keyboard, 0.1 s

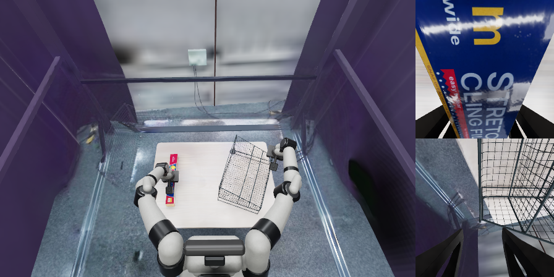R 385 1152 658, 9 96 26, -95 0 32, 47. L -248 1301 575, 0 98 17, -100 0 -2, 47. Camera 1323, -1 82 57, 100 2 0

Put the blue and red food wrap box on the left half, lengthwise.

L> z35
